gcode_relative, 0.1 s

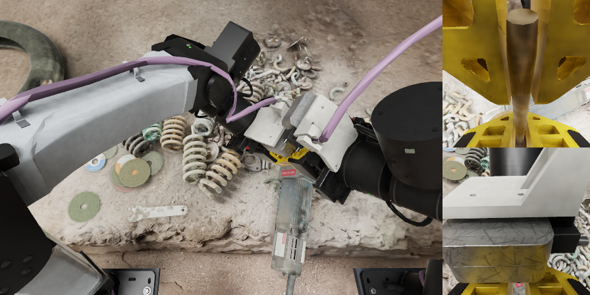R 200 -35 262, 57 50 -65, 80 -54 28, 7. L 221 -36 201, -36 -79 -50, -80 54 -27, 7. Camera 40 77 582, 45 0 -89, 0 -100 0

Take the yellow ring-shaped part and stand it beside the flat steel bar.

T1 G91 G1 X1.0 Y-0.9 Z0.1 A0.0 B0.0 C0.0 S27.0
T2 G91 G1 X0.0 Y0.0 Z0.0 A0.0 B0.0 C0.0 S0.0
